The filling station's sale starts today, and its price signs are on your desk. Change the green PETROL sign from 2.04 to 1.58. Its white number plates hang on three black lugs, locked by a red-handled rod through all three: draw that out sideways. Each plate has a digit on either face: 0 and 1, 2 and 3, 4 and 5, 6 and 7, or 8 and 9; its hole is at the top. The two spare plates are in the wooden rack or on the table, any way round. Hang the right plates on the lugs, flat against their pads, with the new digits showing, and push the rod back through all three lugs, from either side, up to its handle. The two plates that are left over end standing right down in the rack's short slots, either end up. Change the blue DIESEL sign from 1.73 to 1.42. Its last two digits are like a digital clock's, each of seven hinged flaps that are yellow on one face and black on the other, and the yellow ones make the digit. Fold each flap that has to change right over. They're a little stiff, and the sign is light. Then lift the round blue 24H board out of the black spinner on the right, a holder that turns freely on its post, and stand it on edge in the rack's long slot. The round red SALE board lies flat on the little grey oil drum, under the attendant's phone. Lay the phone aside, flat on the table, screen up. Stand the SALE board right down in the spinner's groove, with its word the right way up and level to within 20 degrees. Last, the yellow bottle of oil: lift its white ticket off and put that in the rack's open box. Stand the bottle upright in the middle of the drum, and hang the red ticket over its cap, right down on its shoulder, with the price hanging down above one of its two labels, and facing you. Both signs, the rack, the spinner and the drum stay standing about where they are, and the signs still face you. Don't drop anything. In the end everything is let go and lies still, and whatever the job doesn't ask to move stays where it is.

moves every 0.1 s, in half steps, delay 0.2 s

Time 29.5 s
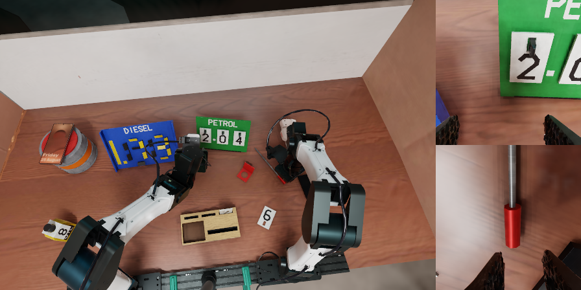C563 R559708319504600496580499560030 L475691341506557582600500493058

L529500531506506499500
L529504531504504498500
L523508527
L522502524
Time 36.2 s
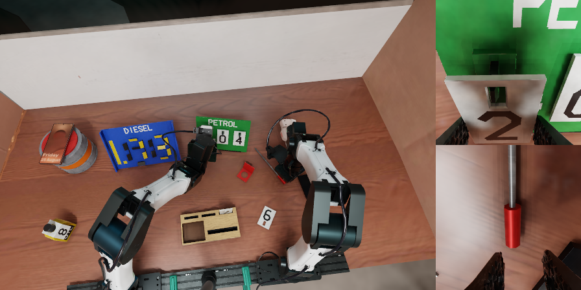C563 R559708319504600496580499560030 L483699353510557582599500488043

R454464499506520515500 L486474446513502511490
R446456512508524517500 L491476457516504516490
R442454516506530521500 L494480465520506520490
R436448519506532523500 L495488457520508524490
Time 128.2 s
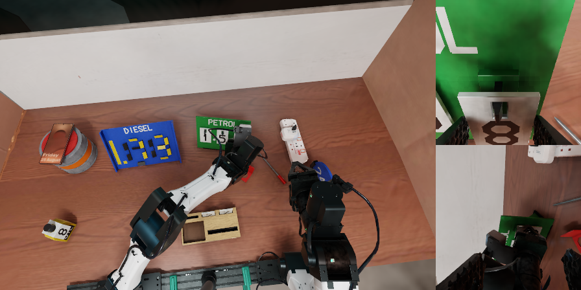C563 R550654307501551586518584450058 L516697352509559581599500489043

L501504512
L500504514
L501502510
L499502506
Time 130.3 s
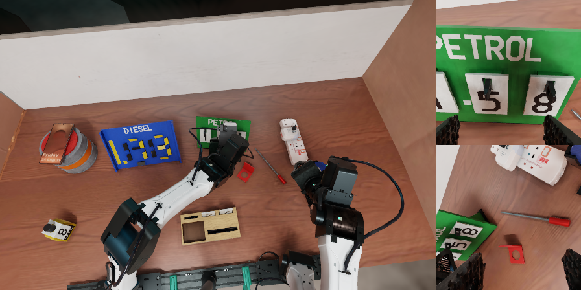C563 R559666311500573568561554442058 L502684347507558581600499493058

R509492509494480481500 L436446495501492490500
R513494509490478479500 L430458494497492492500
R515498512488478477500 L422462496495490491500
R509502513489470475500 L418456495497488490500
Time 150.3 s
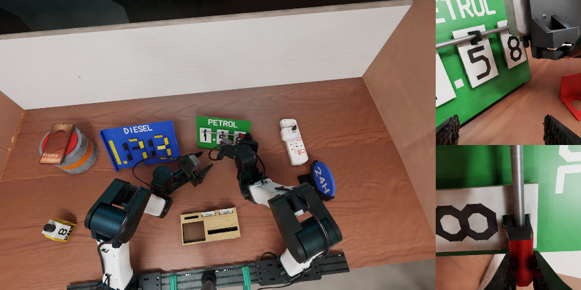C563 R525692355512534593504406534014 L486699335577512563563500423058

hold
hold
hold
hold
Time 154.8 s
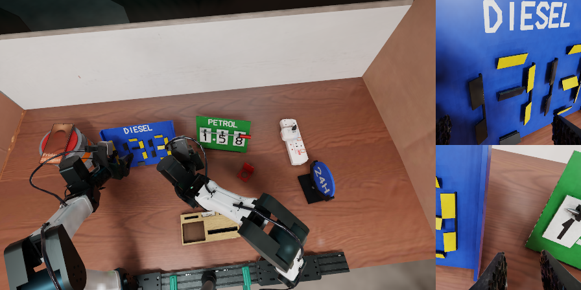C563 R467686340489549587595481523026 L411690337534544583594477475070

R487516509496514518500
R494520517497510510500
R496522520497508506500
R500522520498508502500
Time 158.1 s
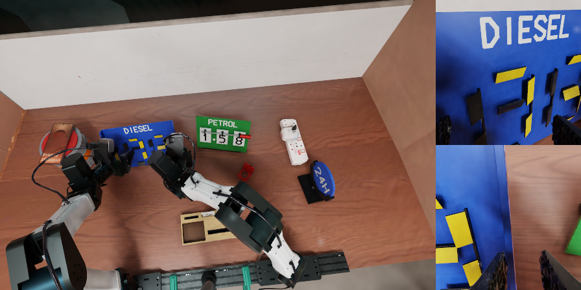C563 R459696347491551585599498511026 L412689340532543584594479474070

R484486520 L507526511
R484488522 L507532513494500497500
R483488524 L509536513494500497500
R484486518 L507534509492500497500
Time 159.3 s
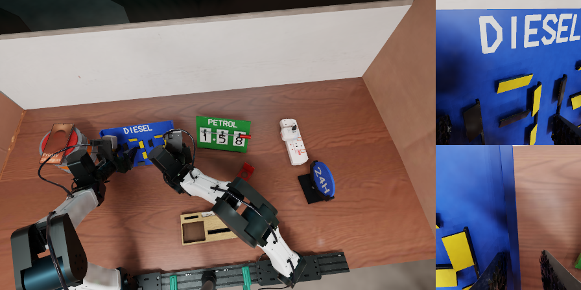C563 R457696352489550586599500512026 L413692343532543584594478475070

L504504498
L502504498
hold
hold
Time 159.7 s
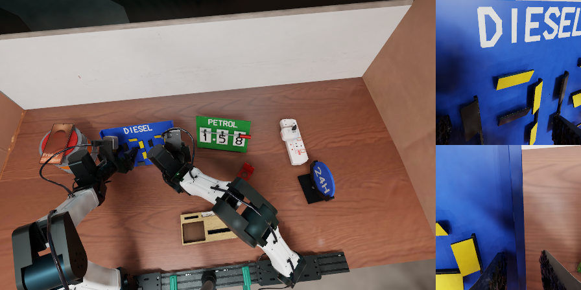C563 R456695352489549586599500513026 L413693343532544584594478475070

R500502498498500500480
R500502498498500500480
R500502500498500500493
hold
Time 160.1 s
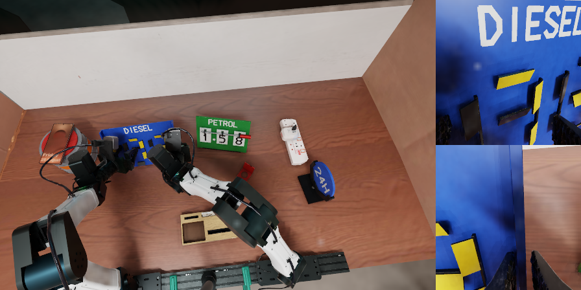C563 R456695352489550586599500513009 L413693343533544584594478475070

hold
hold
hold
hold
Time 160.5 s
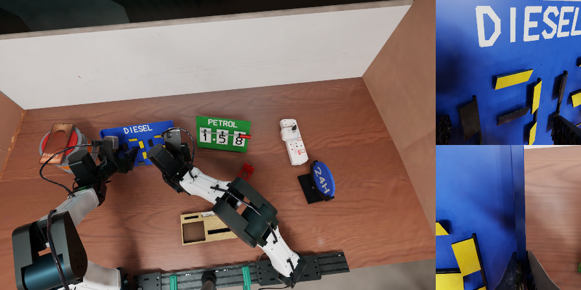C563 R456695352489550586599500513005 L413693343533544584594478475070

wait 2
L500502500498498500477
L500502500500498500477
L498502500500498500489
hold
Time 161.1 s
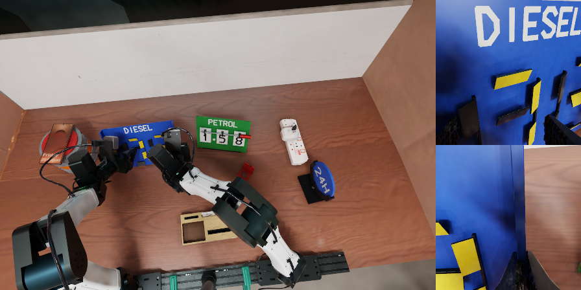C563 R456695352489550586599500513005 L413693343533544584594478475053

L502504496
L502504496
L502504496498500500476
L502504496498500500476
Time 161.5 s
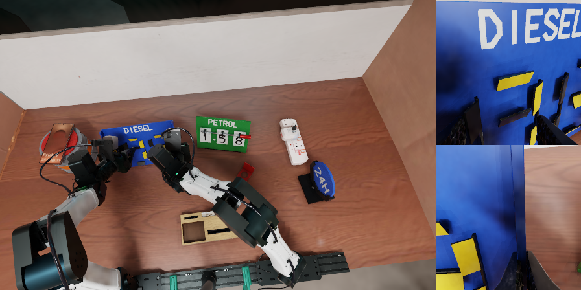C563 R456695352489550586599500513005 L413693343532543584594478475048

L502502498498500500488
L504502496
L504502496
L502502498
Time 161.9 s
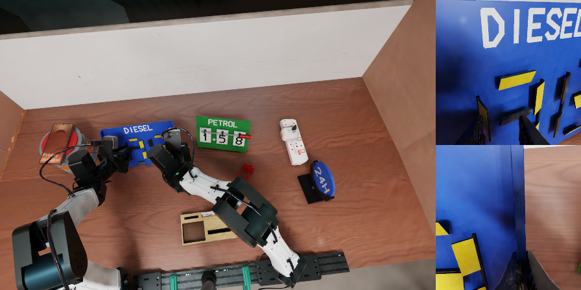C563 R456695352489550586599500513005 L413693343532543584594478476024

hold
hold
L502496500
L502496500
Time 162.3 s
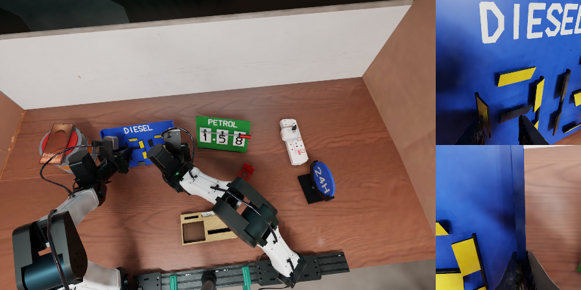C563 R456695352489550586599500513005 L413693343532544584594478476023

L502496502
L502496502
L502496502
L502496502
L500496502
L500496502
L500496502
L500496502
L500496502
L504498502
L506500505502502498500
L507502507
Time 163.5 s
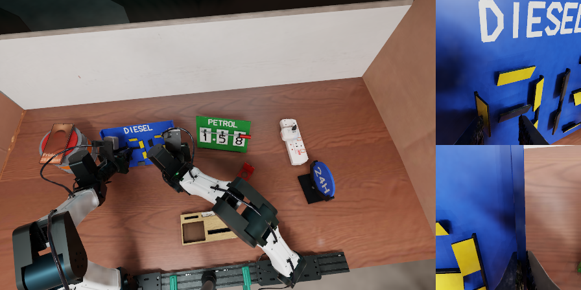C563 R456695352489550586599500513005 L413694343532544584594477476023

L509504511
L507504511
L501506508
L495506508
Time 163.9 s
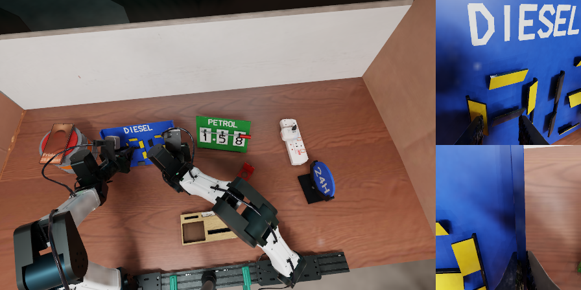C563 R456695352489550586599500513005 L415693343534544583594477474023

L491506507
L491506507
L493504505
L493500505
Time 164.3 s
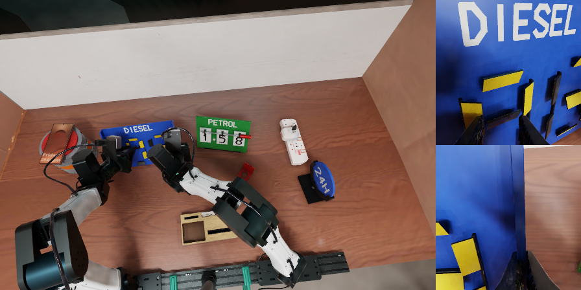C563 R456695352489550586599500513005 L416694344534544583594477474023

L493500505
L494500503
L494500503
L496500502
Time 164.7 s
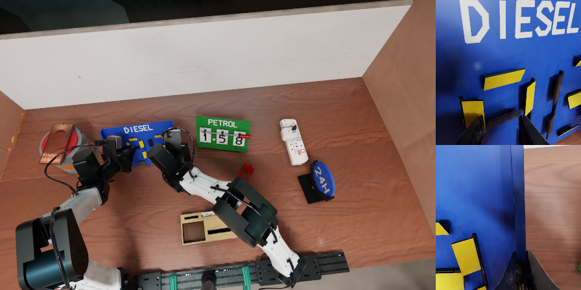C563 R456695352489550586599500513005 L416694344534543583594477474023

L496500502
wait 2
L495488473498500502500
L494478445498502502500
L493472439
L503468438498496496500
L519482438489492489500
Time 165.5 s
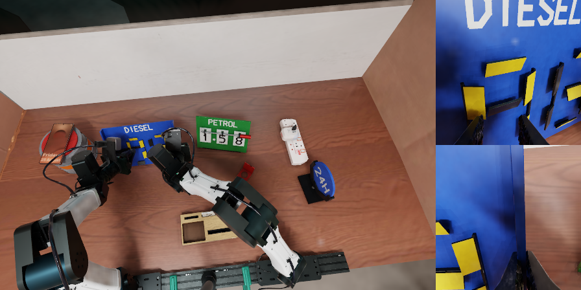C563 R456695352489550586599500513005 L415694341534546582594475475023

L519488452482482478500
L511482471481474474500
L508488483477468469500
L507494487473466467500
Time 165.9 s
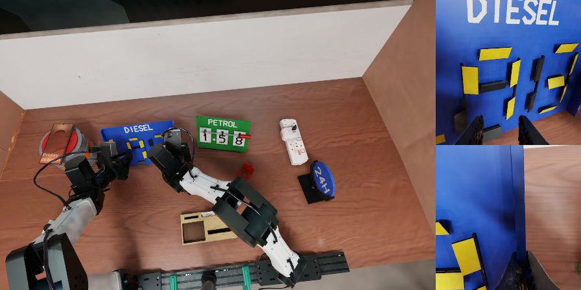C563 R456695352489550586599500513005 L416690335532548582593469481023

L505490494475464467506
L500480500477462469506
L500478504479460472510
L498480504479458472507
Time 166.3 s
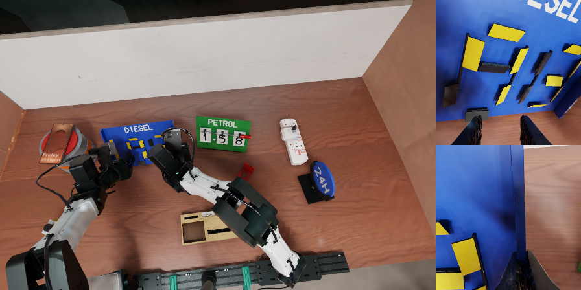C563 R456695352489550586599500513005 L418692332528556578588452503027

L498486504479456472509
L496490504477456471506
L498490504477454473509
L498490504479454474507
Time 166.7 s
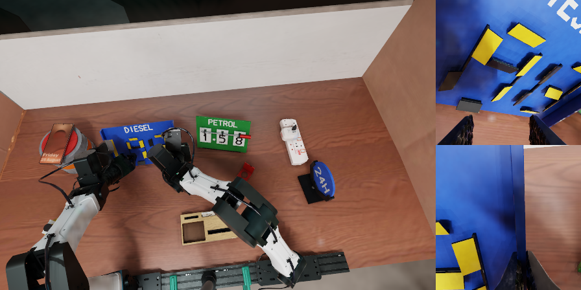C563 R456695352489550586599500513005 L418692333522564574577442527039

L498494502479452474509
L494498501477450473507
L494498501477448475510
L494496501478448478507
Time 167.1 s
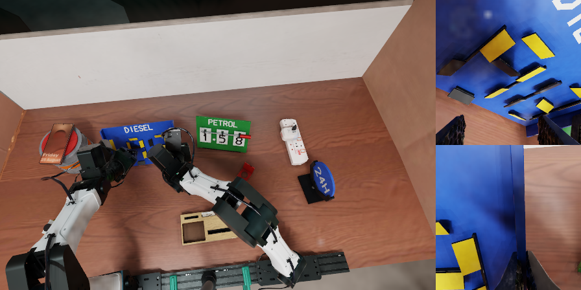C563 R456695352489550586599500513005 L420691333517570570560437549051

L496496500480446478510
L494496499482446480507
L494500497482446480507
L494500497484444482500
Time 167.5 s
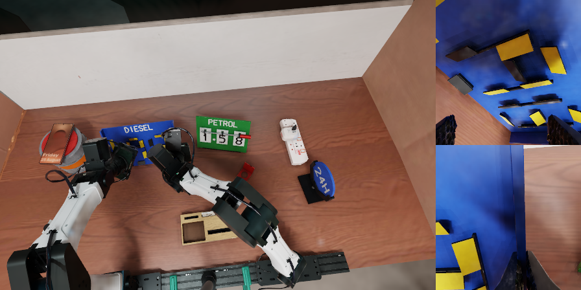C563 R456695352489550586599500513005 L420691334510577564538438569064

L494500497486444482500
L494500499488442485500
L492504497491444487500
L492510495491446489500
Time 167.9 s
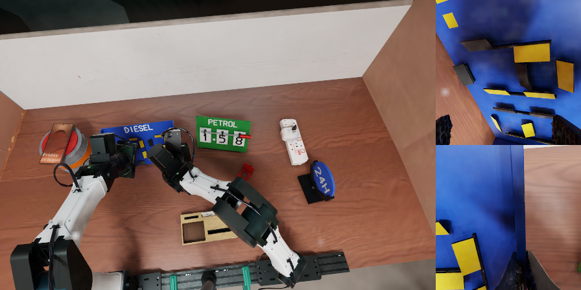C563 R456695352489550586599500513005 L421691334502582558513443581069

L491508491493462493500
L491504493496476498500
L491498493498486502500
L495498493498492502500
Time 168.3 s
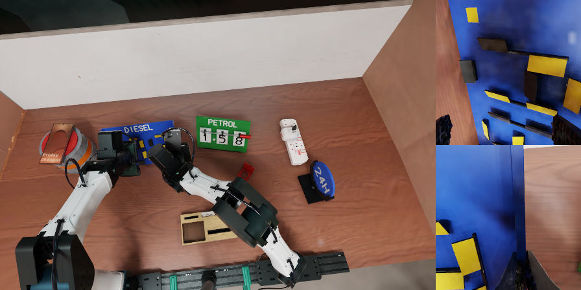C563 R456695352489550586599500513005 L421693335495584554491446584069

L497498494498494504500
L497498494
L496498496
L496496498
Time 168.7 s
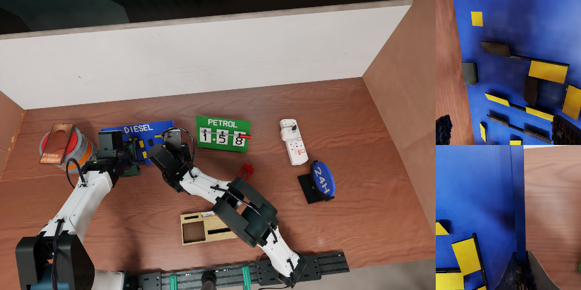C563 R456695352489550586599500513005 L421693334493584553488447584069

hold
hold
hold
hold
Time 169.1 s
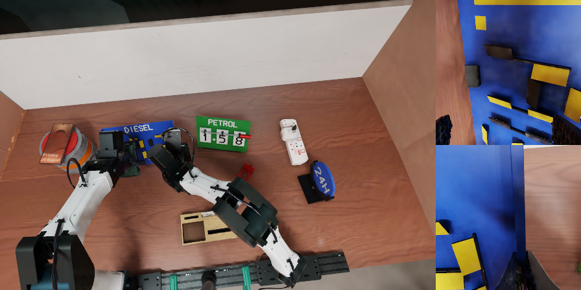C563 R456695352489550586599500513005 L420693334491585552487447584069

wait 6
L501506512504502500500
L500512522
L499516524
L498528520
L498534518496504500500
L498532516
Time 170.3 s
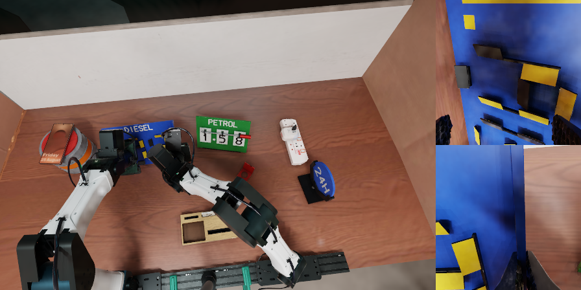C563 R456695352489550586599500513005 L420693336491583554488445583069

L498528514
L498526514
L498528514
L498530514
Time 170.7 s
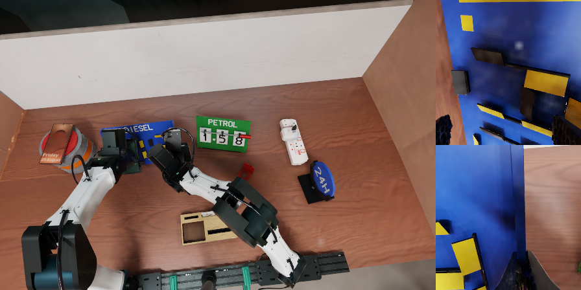C563 R456695352489550586599500513005 L420695338491584554488446583069

L497528508
L497522506
L498518504
L500518504
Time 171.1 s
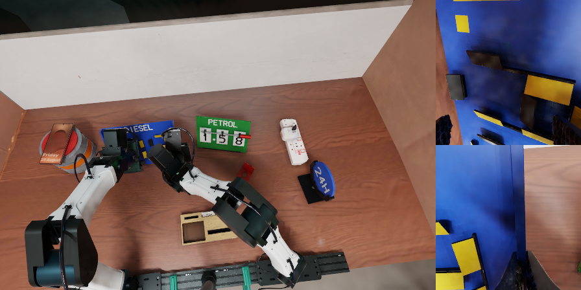C563 R456695352489550586599500513005 L420697339491584554488446583069

L500518504
L500518504
L500514500
L500508500
hold
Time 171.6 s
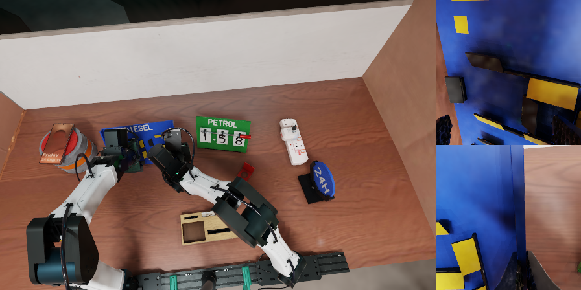C563 R456695352489550586599500513005 L420699340491584553489446583069

L500504500
L498504498
hold
hold
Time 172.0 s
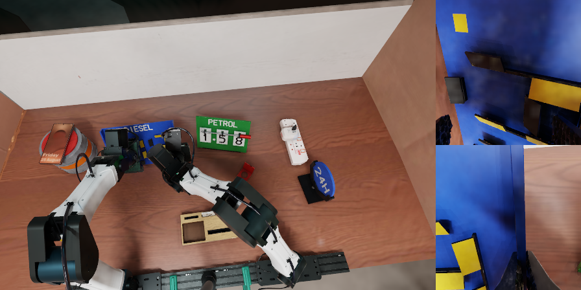C563 R456695352489550586599500513005 L420699340492584553490446584069

L498502498
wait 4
L498502498498500500476
L498502498498500500476
L498502498498500500489
L498502496
L498502498
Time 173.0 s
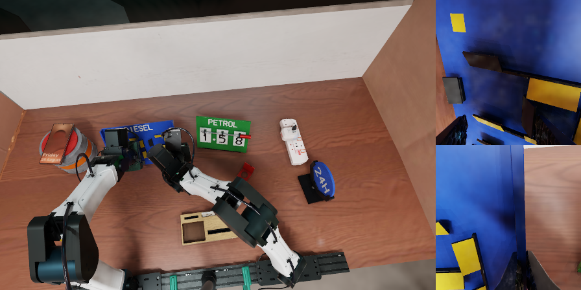C563 R456695352489550586599500513005 L420699340492584554490446583046

L498502498
L498502498498500500475
L500500500500500500475
L500500500500500500489
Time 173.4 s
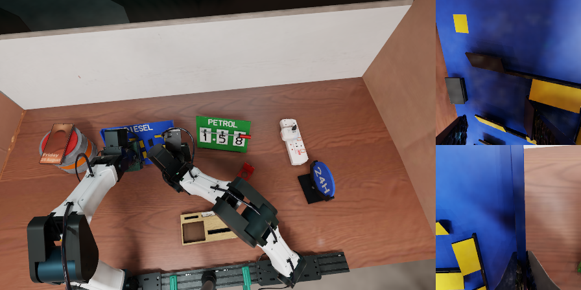C563 R456695352489550586599500513005 L420699340492584553489446584040

hold
hold
hold
hold
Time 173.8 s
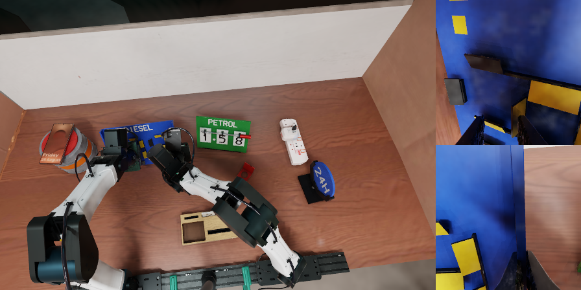C563 R456695352489550586599500513005 L420699340492584553489446584022

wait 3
L500502500
L502504500500498498500
L500510502
L500516504
L500516502
L500510502
L500506500
L500504500
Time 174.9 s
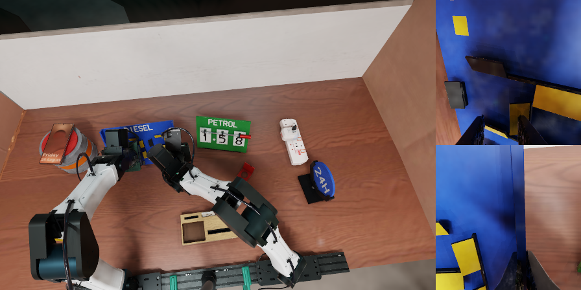C563 R456695352489550586599500513005 L420701340492585552489447584022

L500504500
L500504500
L500506498
L500506496
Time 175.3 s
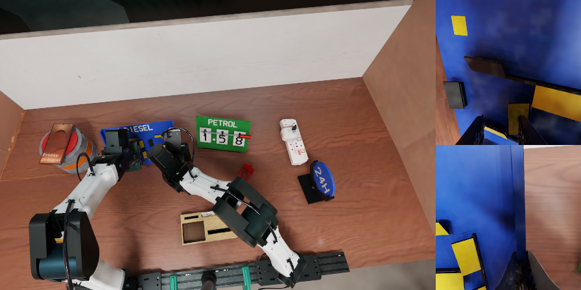C563 R456695352489550586599500513005 L420701341492585553489447584022

L500506496
L500506496
L500506496
L501506494
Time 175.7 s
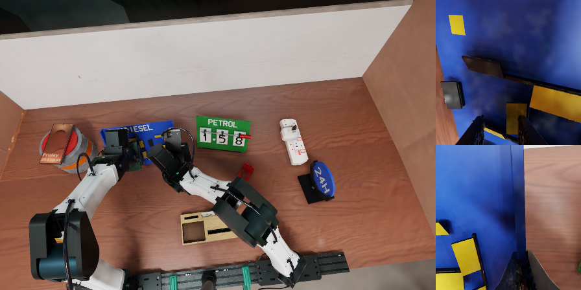C563 R456695352489550586599500513005 L420701341492584553489446583022

L501506494
L501506494
L503478476
L507450456500500500500
L505414470506500501500
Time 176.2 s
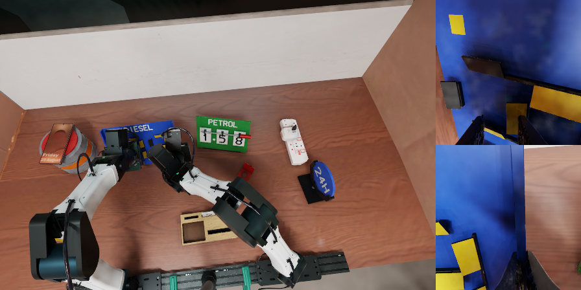C563 R456695352489550586599500513005 L420701341492584553488446583022

L501374508518502500500
L499394528516502502522
L498420534512502501522
L496446522506502501529
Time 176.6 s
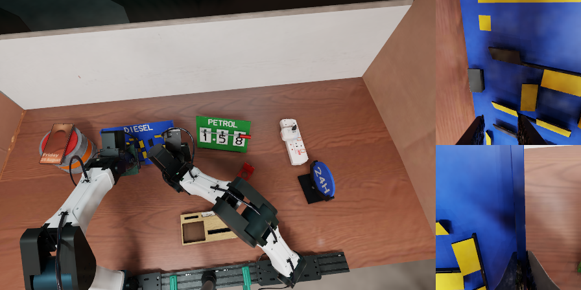C563 R456695352489550586599500513005 L420695335493586550487449585028

L496460516504502500519
L496472522502502502516
L495478528502502502508
L497484532
